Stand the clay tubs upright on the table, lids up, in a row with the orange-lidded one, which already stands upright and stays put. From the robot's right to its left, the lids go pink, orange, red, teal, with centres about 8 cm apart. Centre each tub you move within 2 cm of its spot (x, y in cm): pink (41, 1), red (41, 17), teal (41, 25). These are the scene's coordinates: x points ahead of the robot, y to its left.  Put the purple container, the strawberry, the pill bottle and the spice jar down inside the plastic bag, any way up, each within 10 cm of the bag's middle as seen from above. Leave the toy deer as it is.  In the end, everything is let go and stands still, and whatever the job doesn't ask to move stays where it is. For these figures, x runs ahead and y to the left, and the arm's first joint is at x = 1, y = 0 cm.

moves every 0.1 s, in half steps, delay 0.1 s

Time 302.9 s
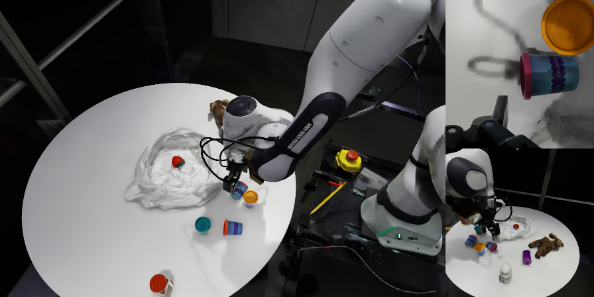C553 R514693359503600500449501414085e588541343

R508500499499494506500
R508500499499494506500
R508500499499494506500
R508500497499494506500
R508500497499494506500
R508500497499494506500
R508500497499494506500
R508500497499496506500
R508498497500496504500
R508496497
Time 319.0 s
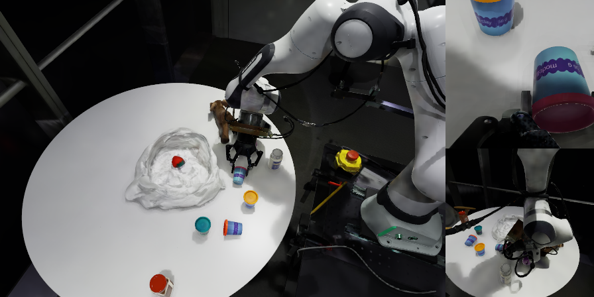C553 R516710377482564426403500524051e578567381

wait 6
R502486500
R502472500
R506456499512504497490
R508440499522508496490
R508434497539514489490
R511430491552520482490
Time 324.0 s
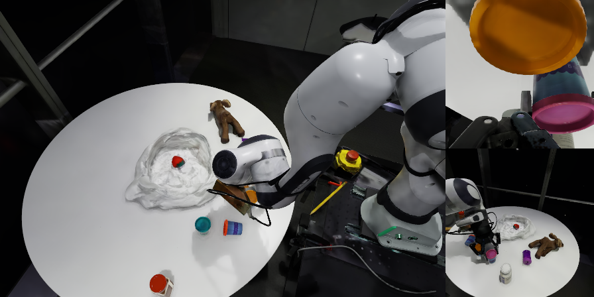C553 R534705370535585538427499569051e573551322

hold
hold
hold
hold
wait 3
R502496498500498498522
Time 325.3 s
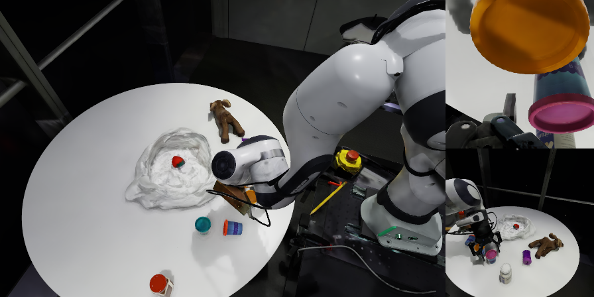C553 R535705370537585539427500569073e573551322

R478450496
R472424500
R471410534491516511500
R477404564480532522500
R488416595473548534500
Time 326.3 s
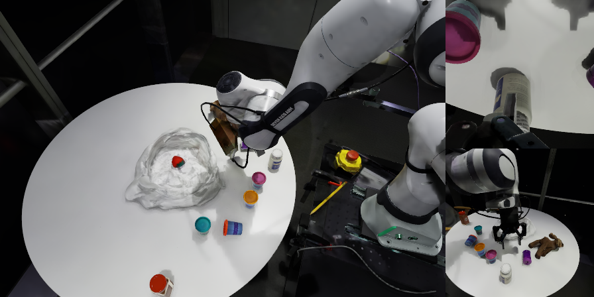C553 R530688395526596512463499593073e583543339

R493490586488552547500
R493502580492544542500
R491524555495526530500
R491544533498514520500
R491548515501504512500
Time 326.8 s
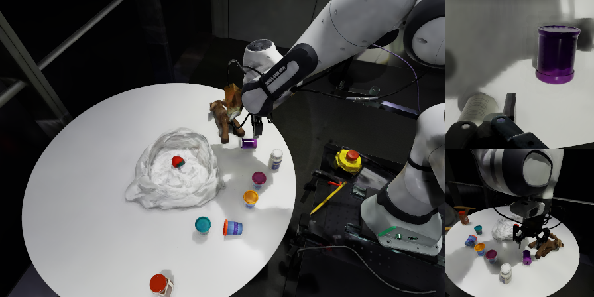C553 R531687411504600500493501600073e586543348

R487546507503500508500
R488528505503500506500
R487512507503500506500
R487500511503500506500
R489494511503500506500
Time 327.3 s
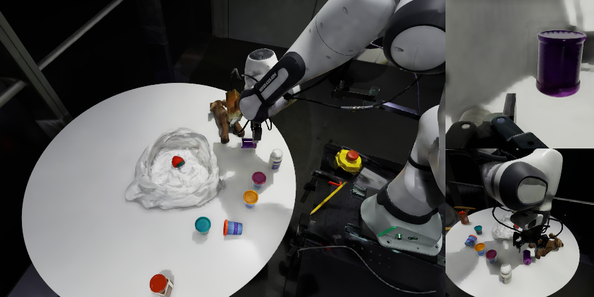C553 R531694411503600499494501600073e582546349

R489494511501500506500
R491496509501500506500
R493496509501500506500
R493496507501500506500
R493496507501500506500
R491496507501498506500
R491496507501498506500
R491496507501498506500
R494498505501500506500
R494498505501500506500
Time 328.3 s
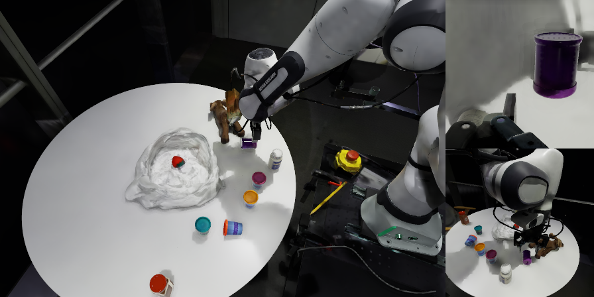C553 R530694412502600500494501600073e582546350

R494498505
R496498506
R496498506
R498498506
R498498504
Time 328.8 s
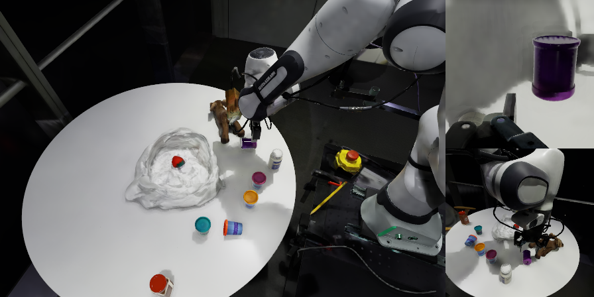C553 R529694412501600500494500600073e582546350

R498498504
R498498504
R498498504
R498498504
hold
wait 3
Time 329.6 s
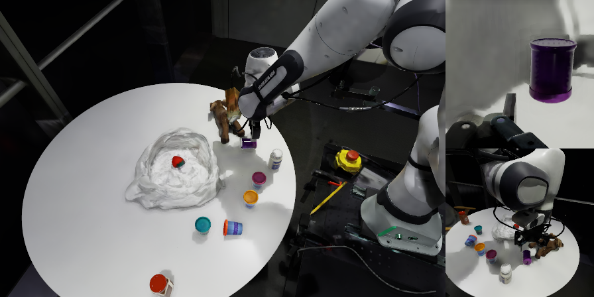C553 R529694413500600500494500600073e581546350

hold
R504512500
R504524500
R504548502500496500500
R502570502
R500580502
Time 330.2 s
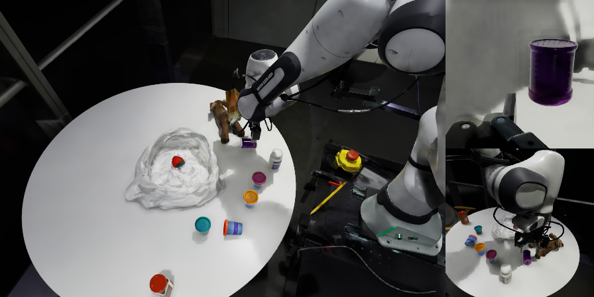C553 R529696413499600500494500600073e580547350

R498580504
R494568505
R490556505
R488538505
R488522505
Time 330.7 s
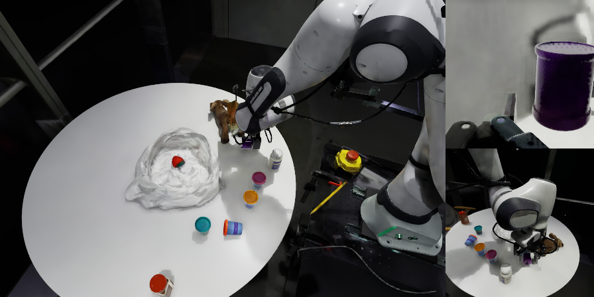C553 R531709412500600501493499600073e573554354

R488512505
R488506503
R490504501
R492504501
R492506499500498500460
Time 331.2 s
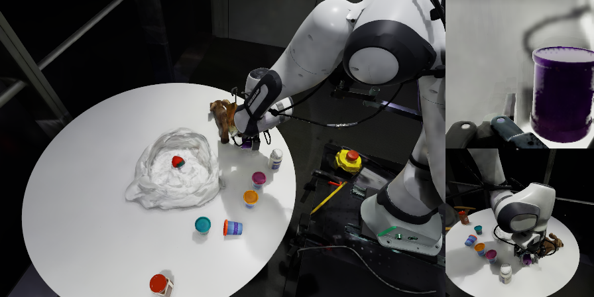C553 R530711413500600501493499600073e572556355

R492506499500498500460
R492506499500500500460
R492506499500500500460
R492504501500500500460
R492504499500500500460
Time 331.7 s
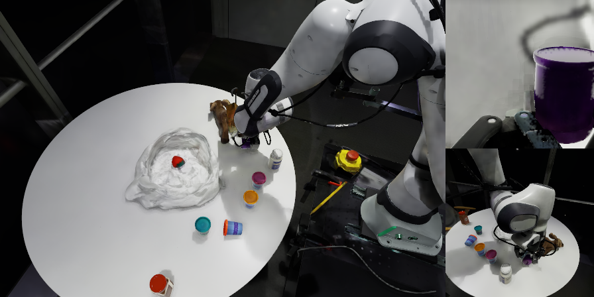C553 R530711413500600501492499600046e571556355

R492504499500500500460
R492504499500500500460
R492504499
R492504499
R492504499
R494504499
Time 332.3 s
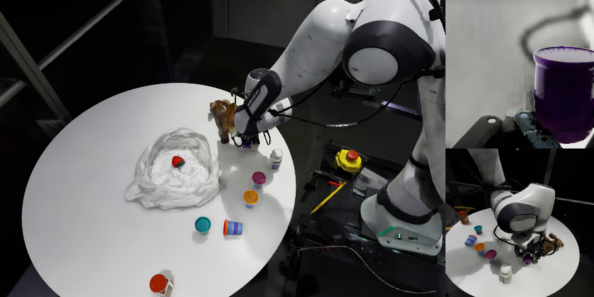C553 R530711413500600501492499600046e571556355

R496504500
R500504500
R502504500
R502504500
R502504500
R502504500
R502504500
R502504500
R502504500
R502504500
R502492500
R502478500
R498444498498498500490
R494412496498496500490
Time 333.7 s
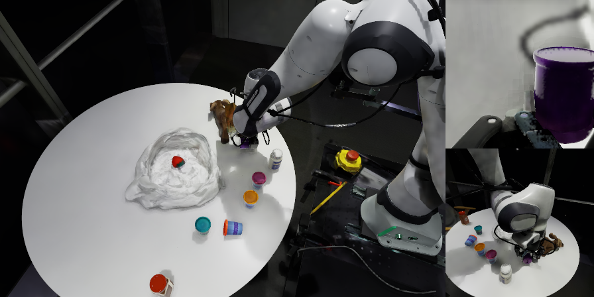C553 R529711413499600501492499600046e572556354

R464382477498480498490
R433362456496468500490
R399374433496456500490
R380394420496448498490
R372424419498444496490
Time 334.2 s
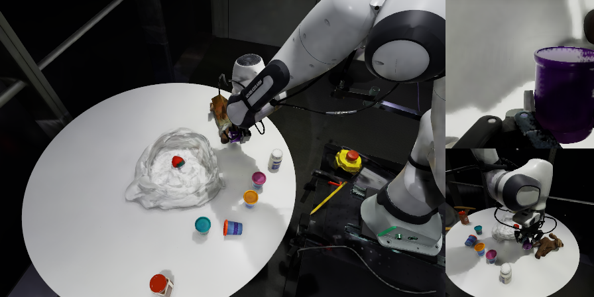C553 R516695409498600501475498597046e576550350

R368448423498442496490
R366468428498440496490
R365482436501438494490
R366494445502438494490
R366502449503440492490
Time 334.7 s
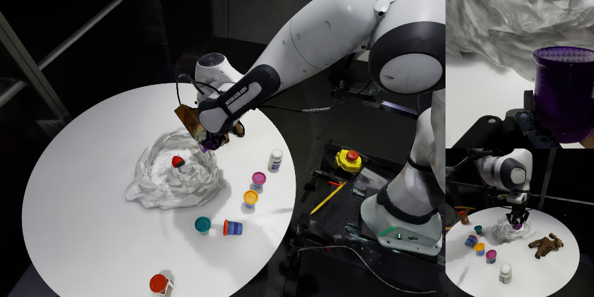C553 R489687393497600500444498583046e572552345

R371510453503442492490
R377514458503446492490
R389522465502450494490
R398528469502454494490
R414538477504460494490
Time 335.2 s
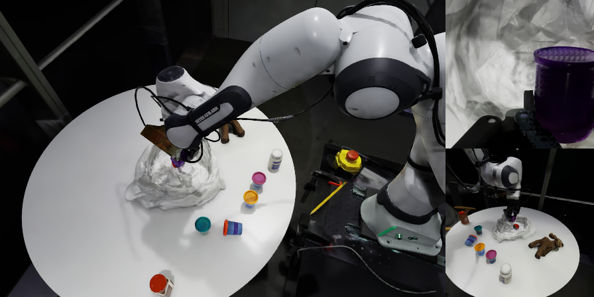C553 R465690382497600499420499560046e562564344

R425546484504468494490
R445554491504476494490
R460558499502482494490
R475554506502488494490
R487548511502490496490
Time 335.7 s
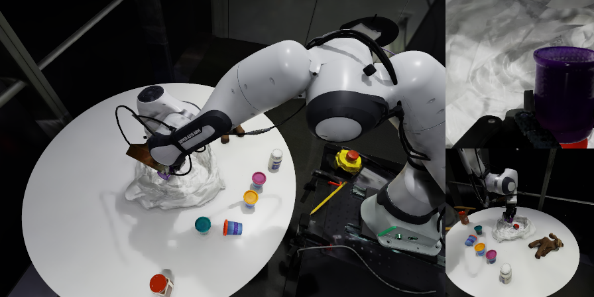C553 R453701376498600499412499548046e554577344

R493536511502492496490
R495526510502492496490
R493514507504494498490
R493506507504494498490
R493498507504494500490
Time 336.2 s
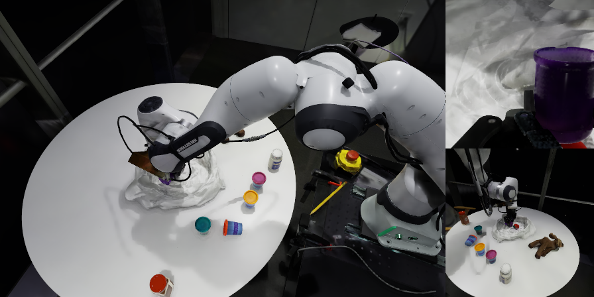C553 R453710377500600499412500547046e551584345

R496496506504494500490
R498496506504494498490
R499496506504494498490
R499496506502494498490
R499496506502494498490
R499496506502494498490
R499496506504494498490
R501496506504494498490
R501496506504494498490
R501496506504494498490
R501496506504494498490
R501496506504494498490
R501494506504496498522
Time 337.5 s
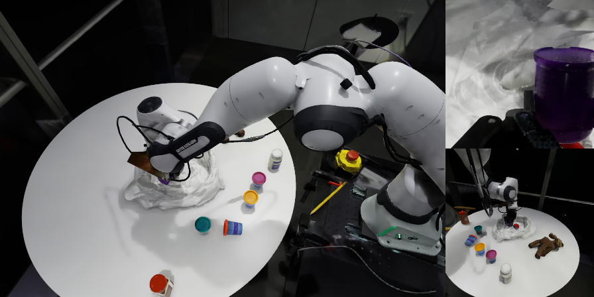C553 R452710377499600499411500546046e550585345

R502494504502496498522
R502494502502498498522
R502492502500498500514
R500480502
R500466502
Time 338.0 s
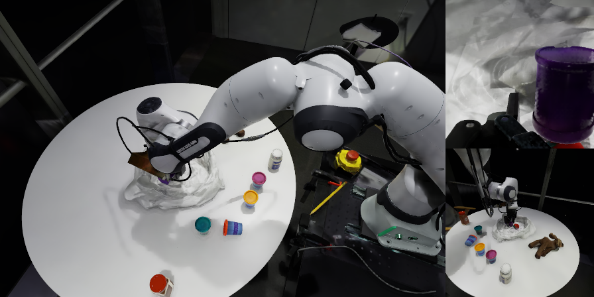C553 R452710378500600500411500545068e551585345

R520442504
R542418506
R586406509500486498500
R627402513500472496500
R661410514500448496500
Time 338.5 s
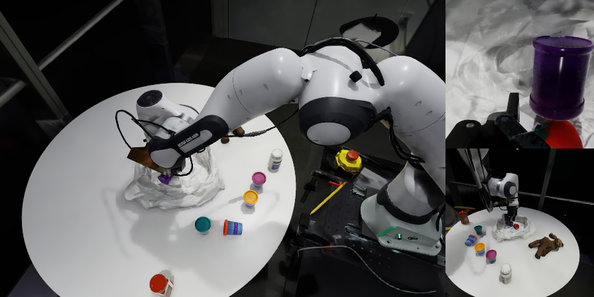C553 R454703379499600500409499541068e553579345

R682420511500432498500
R694428506498418498500
R699434499496412498500
R699438497496408500500
R697440496498406500500
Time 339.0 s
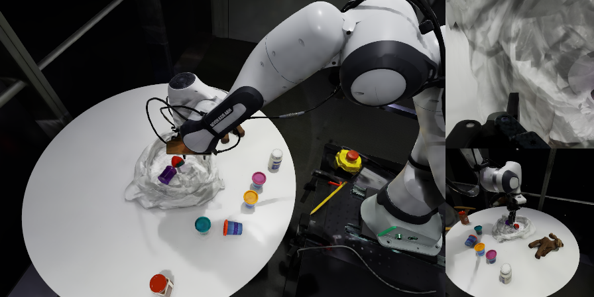C553 R479694385501600501400501497068e567559348

R695442496498406502500
R693444496498406502500
R689446498498408502500
R687446500500408502500
R683448499500410502500
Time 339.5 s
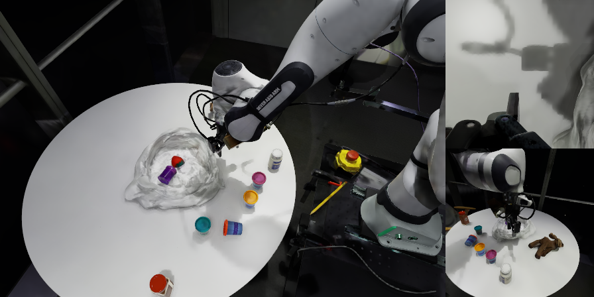C553 R508688388501600499419501441068e586544350

R679450499500412504500
R669454496502426504500
R661458495502440504500
R641464494502462504500
R625470494502478504500
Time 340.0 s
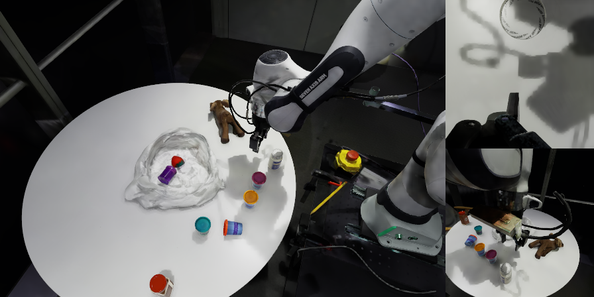C553 R535683391502600499456500410068e603535347

R595480494502490504500
R571490492502496504500
R547494492
R531494491
R523492492
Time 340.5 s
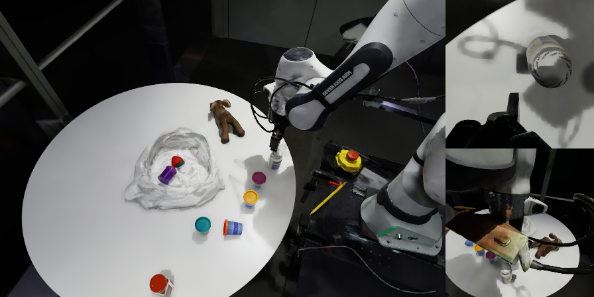C553 R548681392502600499462500407068e612532344

R519490494
R518490496
R518490496
R519490494
R519490494
R519490494
R519490494
R519490494
R518490496
R512490495
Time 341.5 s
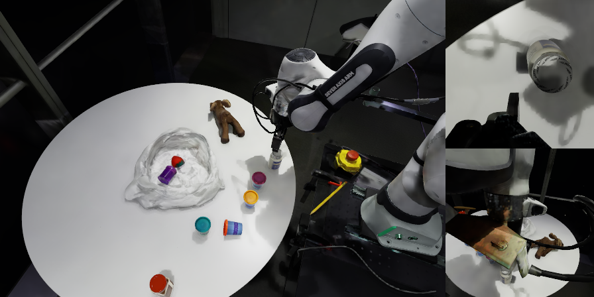C553 R549681391501600499462500407068e613532343

R506492497
R502496498
hold
hold
hold
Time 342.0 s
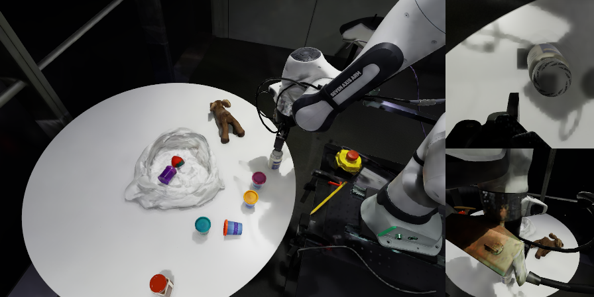C553 R551680391500600500462500408068e615531342

hold
R498512500
R496524500
R496550502
R494574503
R494588503
R494592501
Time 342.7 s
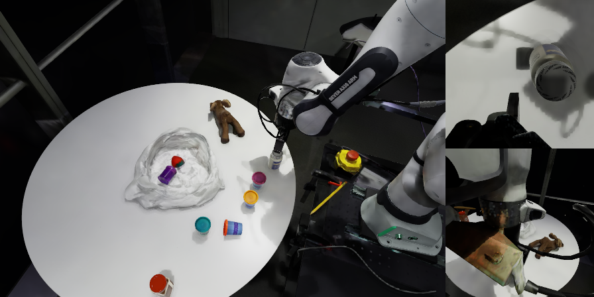C553 R551685391499600501463501407068e612532344

R492582501
R488572501
R484550503
R482534502
R480524502
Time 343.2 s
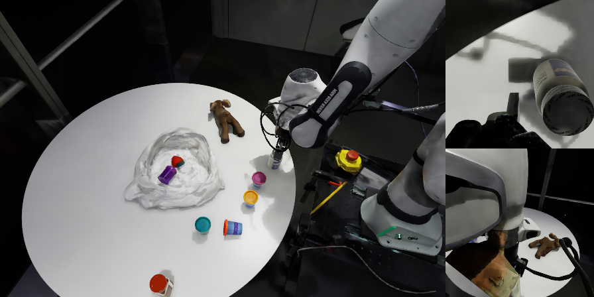C553 R552696391500600501463501407068e602536350

R480518500
R480516498
R482516498
R482518496498502500460
R482518496498502500460
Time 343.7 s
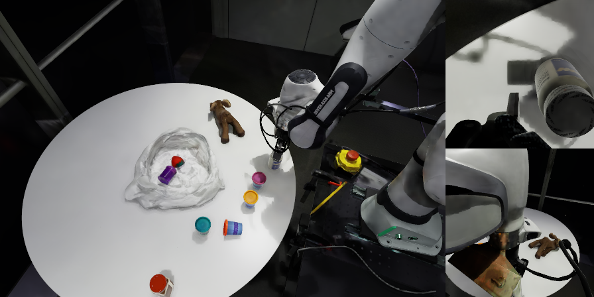C553 R552697392500600501463501407067e600537351

R484518497498502500460
R484516497498504500460
R486516499496504500460
R486514499496504500461
R486514499496504500461
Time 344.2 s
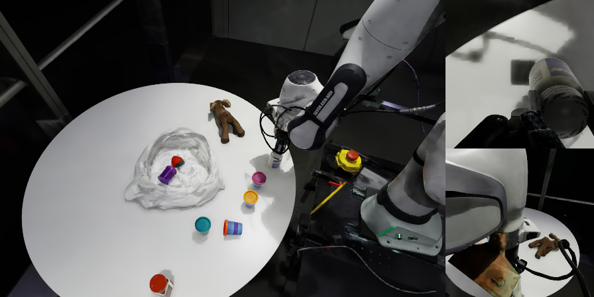C553 R552697392500600501463501407040e600537352

R486514499496504500461
R486514499
R486514499
R486514499
R486514499
